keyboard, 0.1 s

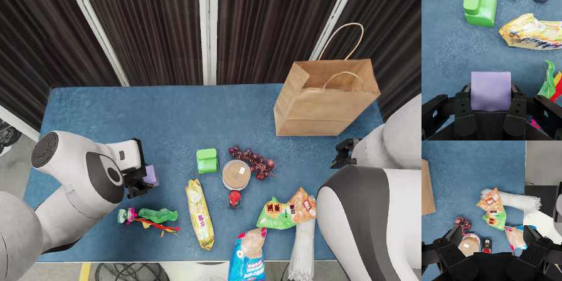R 241 549 122, 1 100 0, -2 0 -100, 85. L -200 758 206, 32 94 10, 26 2 -97, 45. Camera 857, -2 92 38, 100 2 0

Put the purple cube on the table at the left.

L> a10 f1 w1 x40
